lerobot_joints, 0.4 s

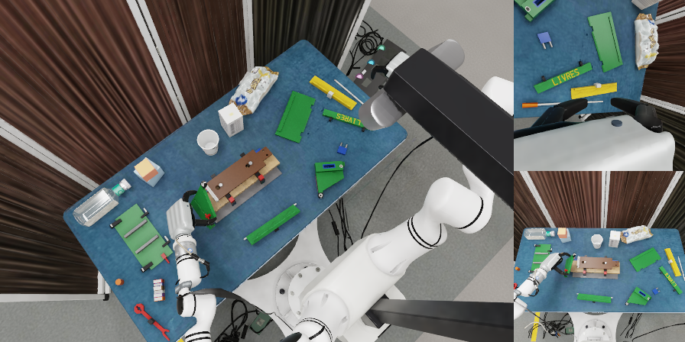R joints 27 -50 -21 -86 -76 93 17, 377 -464 278, 44 28 -86, 86 16 49, 29, tips -10 74 129, -8 126 135, -15 88 81, -33 87 76, -52 92 73. L joints -10 -97 -62 -92 -19 6 -250, 442 168 140, -2 -76 -65, 100 -4 1, 94, tips -8 44 138, -9 154 146, 6 89 89, 23 90 84, 42 97 82. Camera 139 207 1201, 26 -21 -94, -64 -77 0
{"right_j1.pos": 27.4, "right_j2.pos": -49.7, "right_j3.pos": -21.3, "right_j4.pos": -86.5, "right_j5.pos": -75.9, "right_j6.pos": 93.1, "right_j7.pos": 16.7, "right_grip.pos": 28, "right_thumb_x.pos": -9.5, "right_thumb_y.pos": 74.4, "right_thumb_z.pos": 129.1, "right_index_x.pos": -8.5, "right_index_y.pos": 125.7, "right_index_z.pos": 135.0, "right_middle_x.pos": -15.0, "right_middle_y.pos": 88.0, "right_middle_z.pos": 80.7, "right_ring_x.pos": -32.9, "right_ring_y.pos": 87.4, "right_ring_z.pos": 75.9, "right_little_x.pos": -51.9, "right_little_y.pos": 92.2, "right_little_z.pos": 72.7, "left_j1.pos": -10.2, "left_j2.pos": -96.7, "left_j3.pos": -62.4, "left_j4.pos": -92.4, "left_j5.pos": -19.2, "left_j6.pos": 6.2, "left_j7.pos": -250.0, "left_grip.pos": 91, "left_thumb_x.pos": -7.8, "left_thumb_y.pos": 44.4, "left_thumb_z.pos": 137.9, "left_index_x.pos": -8.8, "left_index_y.pos": 153.9, "left_index_z.pos": 146.5, "left_middle_x.pos": 5.6, "left_middle_y.pos": 89.0, "left_middle_z.pos": 88.8, "left_ring_x.pos": 23.4, "left_ring_y.pos": 90.3, "left_ring_z.pos": 84.2, "left_little_x.pos": 41.9, "left_little_y.pos": 97.1, "left_little_z.pos": 81.7}

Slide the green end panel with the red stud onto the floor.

{"right_j1.pos": 27.4, "right_j2.pos": -49.7, "right_j3.pos": -21.3, "right_j4.pos": -86.5, "right_j5.pos": -75.9, "right_j6.pos": 93.1, "right_j7.pos": 16.7, "right_grip.pos": 32, "right_thumb_x.pos": -9.5, "right_thumb_y.pos": 75.1, "right_thumb_z.pos": 128.9, "right_index_x.pos": -8.5, "right_index_y.pos": 125.3, "right_index_z.pos": 134.9, "right_middle_x.pos": -15.0, "right_middle_y.pos": 88.0, "right_middle_z.pos": 80.7, "right_ring_x.pos": -32.9, "right_ring_y.pos": 87.4, "right_ring_z.pos": 75.9, "right_little_x.pos": -51.9, "right_little_y.pos": 92.2, "right_little_z.pos": 72.7, "left_j1.pos": -2.8, "left_j2.pos": -97.9, "left_j3.pos": -56.8, "left_j4.pos": -90.7, "left_j5.pos": -24.2, "left_j6.pos": -11.2, "left_j7.pos": -255.3, "left_grip.pos": 47, "left_thumb_x.pos": -7.8, "left_thumb_y.pos": 43.8, "left_thumb_z.pos": 137.8, "left_index_x.pos": -8.9, "left_index_y.pos": 154.4, "left_index_z.pos": 146.4, "left_middle_x.pos": 5.6, "left_middle_y.pos": 89.0, "left_middle_z.pos": 88.8, "left_ring_x.pos": 23.4, "left_ring_y.pos": 90.3, "left_ring_z.pos": 84.2, "left_little_x.pos": 41.9, "left_little_y.pos": 97.1, "left_little_z.pos": 81.7}
